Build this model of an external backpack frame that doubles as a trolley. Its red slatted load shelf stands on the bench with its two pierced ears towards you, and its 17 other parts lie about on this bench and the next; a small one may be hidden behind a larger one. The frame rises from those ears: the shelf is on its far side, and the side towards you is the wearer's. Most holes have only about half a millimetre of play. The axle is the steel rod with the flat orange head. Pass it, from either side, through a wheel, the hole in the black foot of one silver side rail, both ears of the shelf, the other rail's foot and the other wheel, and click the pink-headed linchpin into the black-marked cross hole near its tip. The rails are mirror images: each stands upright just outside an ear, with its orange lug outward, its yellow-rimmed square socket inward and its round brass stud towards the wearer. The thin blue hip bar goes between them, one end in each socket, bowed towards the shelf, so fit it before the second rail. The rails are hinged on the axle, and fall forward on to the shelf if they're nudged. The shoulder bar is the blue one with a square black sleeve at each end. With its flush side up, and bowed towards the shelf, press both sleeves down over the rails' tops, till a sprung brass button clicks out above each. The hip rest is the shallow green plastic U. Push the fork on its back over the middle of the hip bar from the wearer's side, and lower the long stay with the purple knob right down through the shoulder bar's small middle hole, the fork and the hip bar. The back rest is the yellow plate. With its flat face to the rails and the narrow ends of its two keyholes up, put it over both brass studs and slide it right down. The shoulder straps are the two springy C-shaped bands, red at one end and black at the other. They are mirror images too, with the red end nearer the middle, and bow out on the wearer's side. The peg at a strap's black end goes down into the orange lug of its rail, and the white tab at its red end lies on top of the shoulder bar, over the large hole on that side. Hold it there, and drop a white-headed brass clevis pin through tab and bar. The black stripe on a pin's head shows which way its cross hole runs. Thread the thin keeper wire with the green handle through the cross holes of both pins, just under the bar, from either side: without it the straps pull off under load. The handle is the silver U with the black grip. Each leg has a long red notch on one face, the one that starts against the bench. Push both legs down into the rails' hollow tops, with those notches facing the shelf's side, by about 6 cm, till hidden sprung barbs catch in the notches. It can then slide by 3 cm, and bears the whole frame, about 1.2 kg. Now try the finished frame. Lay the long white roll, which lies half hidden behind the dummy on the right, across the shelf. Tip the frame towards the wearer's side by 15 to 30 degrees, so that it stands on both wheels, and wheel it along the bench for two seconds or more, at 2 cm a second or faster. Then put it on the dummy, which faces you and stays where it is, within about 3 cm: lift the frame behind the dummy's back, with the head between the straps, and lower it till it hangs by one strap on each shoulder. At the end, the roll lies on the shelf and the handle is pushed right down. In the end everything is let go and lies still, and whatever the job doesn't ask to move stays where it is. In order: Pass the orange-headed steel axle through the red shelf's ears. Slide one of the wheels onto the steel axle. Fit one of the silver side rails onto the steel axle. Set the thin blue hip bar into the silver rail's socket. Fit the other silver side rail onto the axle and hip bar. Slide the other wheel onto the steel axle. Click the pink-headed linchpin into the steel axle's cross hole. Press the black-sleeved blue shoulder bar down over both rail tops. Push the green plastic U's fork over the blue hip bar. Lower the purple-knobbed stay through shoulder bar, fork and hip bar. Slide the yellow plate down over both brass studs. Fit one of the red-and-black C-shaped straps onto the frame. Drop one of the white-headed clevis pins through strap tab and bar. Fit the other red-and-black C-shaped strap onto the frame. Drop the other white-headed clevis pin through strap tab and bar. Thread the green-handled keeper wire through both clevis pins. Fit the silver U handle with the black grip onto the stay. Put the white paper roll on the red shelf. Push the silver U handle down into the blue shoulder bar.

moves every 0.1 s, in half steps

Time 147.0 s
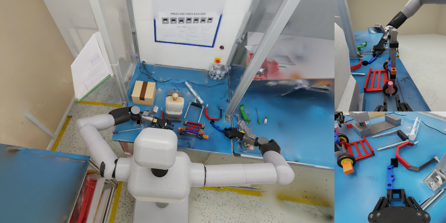C558 R599790392435551557567501575024e618701302 L510778391593528477476500403020e393721361

R500470500
R501444503
R499430502
R485436515514492496490
R471450525527486492490
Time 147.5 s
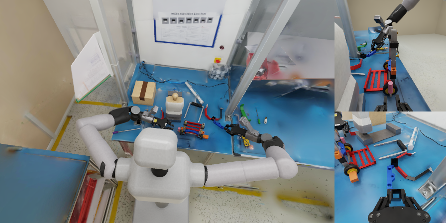C558 R597778394435549558564495576024e616691304 L510778391593528477476500403020e393721361

R450448537539482491490
R436436547549478490490e508522481
R424424548554476488490e509528480
R419414549558476490490
R415408543559476491490
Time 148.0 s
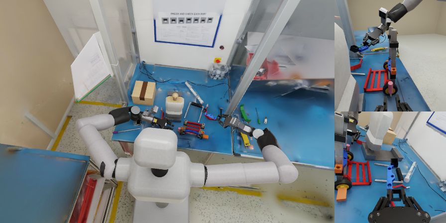C558 R581762404427531561545454577024e617695301 L510778391593528477476500403020e393721361

R416408534559478491490
R417404523559478491490
R419398515559478491490
R423398508558480493490
R425396500558478493490e504574488
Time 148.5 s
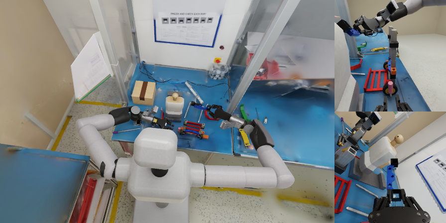C558 R561741408418509556524417550024e619707298 L510778391593528477476500403020e393721361

R424408489557478492490
R423414483557478492490
R420438475551478486490e492582507
R419454477547482485490e487592511
R423464474547484485490
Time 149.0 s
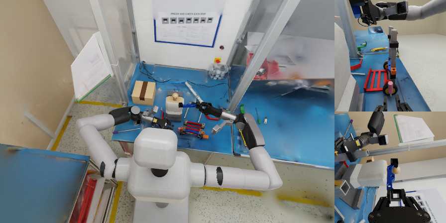C558 R543728403409501542506401515024e618725298 L510778391593528477476500403020e393721361

R423464470549484485490
R422458467551482486490
R422460463551482486490
R425462462553482486490
R428466461555484487490
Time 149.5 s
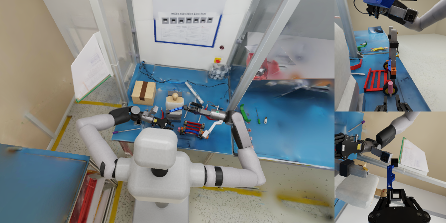C558 R524723395404502528489405471024e611744305 L510778391593528477476500403020e393721361

R433466455557484487490e464552533
R437468448558484486490e470536529
R441476445557484483490
R441478445558484486490
R448480454553484490490
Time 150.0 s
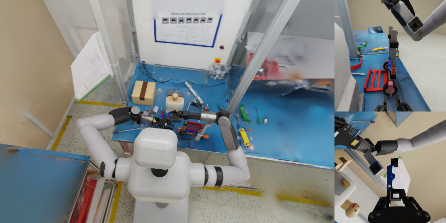C558 R506719382401507516483438424024e600758313 L510778391593528477476500403020e393721361

R452482458549484493490e507486513
R466488470537490495490e540456497
R478504477523492492490
R490502490509496496490
R497498496e510486499
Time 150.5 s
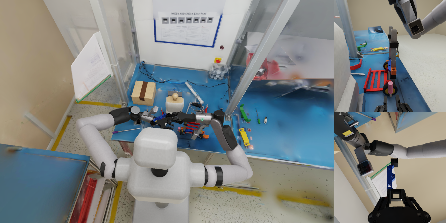C558 R500717376401508510488458410024e602755315 L510778391593528477476500403020e393721361

Re511488497
hold
hold
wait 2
L488492501
L476482503
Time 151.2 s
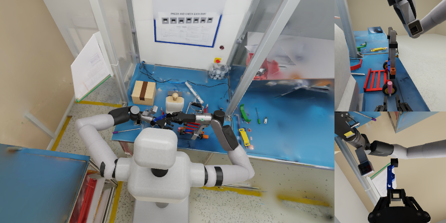C558 R500718376401508510488458410024e603753314 L509777391593528477476500403020e391720360

L454464505496500498511
L438450505495500497511
L433438510494496499507
L436432509493494501500
L442424507491494500500
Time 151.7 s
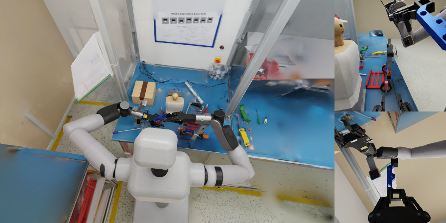C558 R500717376401508510488458410024e603753314 L494763391594526477478494403029e382714351

L445422505489494499500
L453418499487492500500
L456414497484490500500
L463408496481488497500
L467406498481488494500
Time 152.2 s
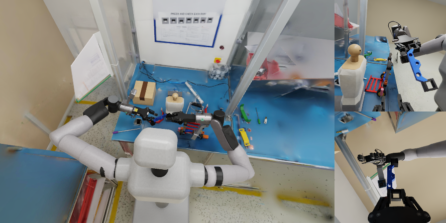C558 R500717376401508510488458410024e603753314 L483742391596521481486478404029e374709339

L473412495481490494500
L477418497483490493500
L496434470486498497500
L512446448487504500500
L517458448489506499500
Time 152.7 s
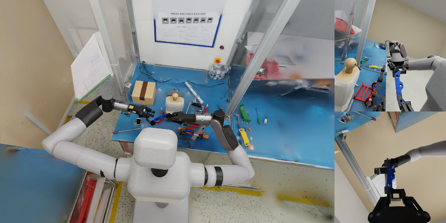C558 R500717376401508510488458410024e603753314 L481725384597515481488463408029e370707330

L512468461494504499500
L506484481
L501494494
hold
hold
L511502497
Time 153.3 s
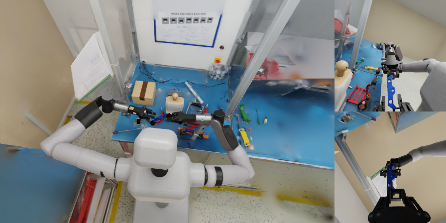C558 R500717376401508510488458410024e603753314 L482722380597514480487462409029e369707329

L521502495
L531502489501502503500
L535504489
L533504489
L530504491
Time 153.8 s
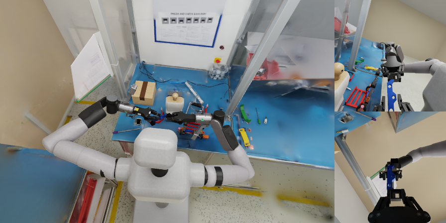C558 R500717376401508510488458410024e603753314 L489722379597516480487462408029e370706332

L522504494
L517504493
L511502497
L505500496
L503500499500500500471
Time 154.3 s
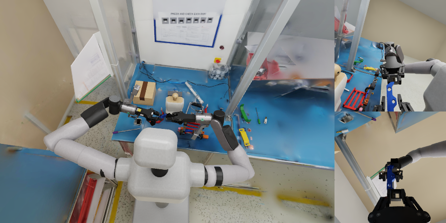C558 R500717376401508510488458410024e603753314 L492723378597516480487462408026e371706333

L503500499502500501471
L500500500502500501479
L500500500500500500479
L500500500500500500479
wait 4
R500500500500500500514
R500500500500500500511
R500500500500500500509
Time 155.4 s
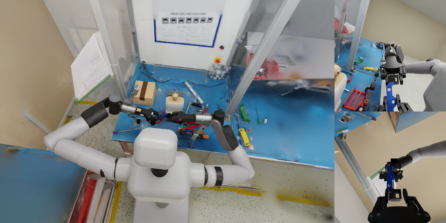C558 R500717376401508510488458410033e604753314 L492723378597516480487462408022e371706333

hold
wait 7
R513498498
R526498498
R545498497e542448459
R557500499e550434450
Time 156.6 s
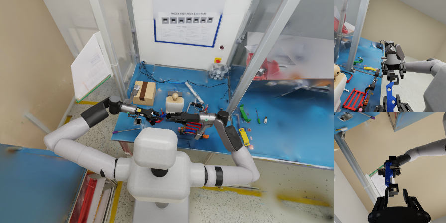C558 R504716375401506509489459410033e607749310 L492723378597516480487462408022e371706333

R552506501
R542506502
R524504502
R509504505e507486492
Re505490496
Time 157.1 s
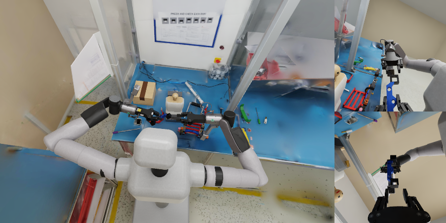C558 R512716375401508510488458410033e612742304 L492723378597516480487462408022e371706333

hold
hold
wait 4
R505504507493504501500
R509508516485506503500
R519520533470512504500
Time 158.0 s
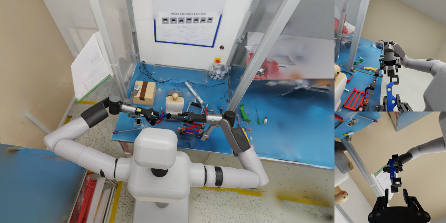C558 R514717376401508512486454413033e612741304 L492723378597516480487462408022e371706333

R526526544458518507500e513474489
R535534553451520507500e518456483
R541546559445522505500
R547548557444522506500
R547546552448522508500
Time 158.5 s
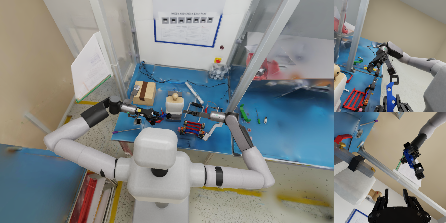C558 R523725391404508527478417449033e615733301 L492723378597516480487462408022e371706333

R548548546449522506500e517442489
R549546540451520506500e515438492
R550548534450520505500
R547548527451520506500
R542550516451518506500
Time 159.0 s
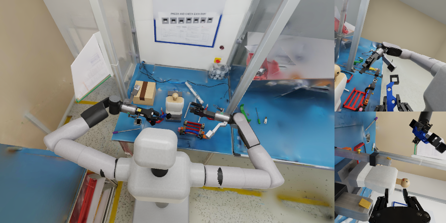C558 R535736400409516539481402495033e618721299 L492723378597516480487462408022e371706333

R539548508451516507500
R538548502451514507500
R536546497451514507500
R536542492451514507500
R538542489451512507500
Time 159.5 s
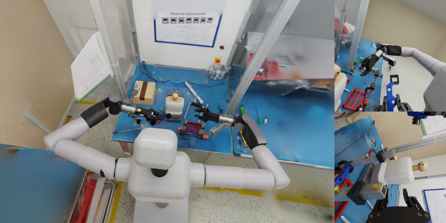C558 R543745400412525541491408537033e619713297 L492723378597516480487462408022e371706333

R542542486450512509500
R544542485450514509500
R547540480448514508500
R548540474448512508500
R551536469447512510500
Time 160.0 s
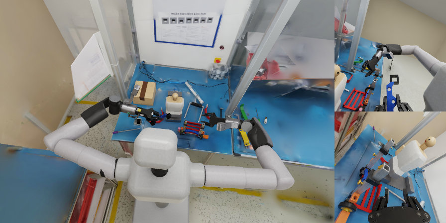C558 R554754395414535537505434575033e619707296 L492723378597516480487462408022e371706333

R553534465444514511500
R542532452442512510500
R530530441441510512500
R506524438445508513500
R488520441451506515500
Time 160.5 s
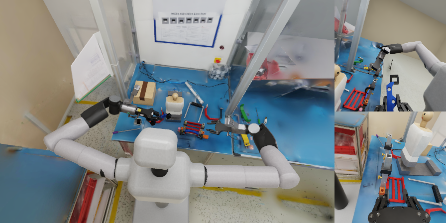C558 R562760382412540526521485597033e617696296 L492723378597516480487462408022e371706333

R482514454465502511500
R483510468477500508500
R491504484489500503500
R496504491
R497500496
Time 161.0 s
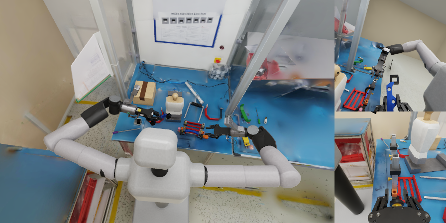C558 R560762377411540521522500597033e617693296 L492723378597516480487462408022e371706333

R496500498
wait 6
R490504501
R479508505
R469512506
R465512506
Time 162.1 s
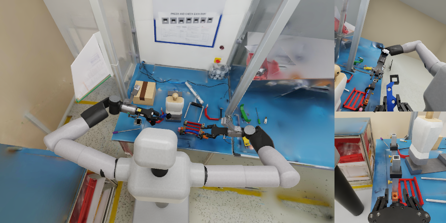C558 R556763378411540521523500597033e617695296 L492723378597516480487462408022e371706333

R469510503
R473508504
R479506505
R485504503
R492502502
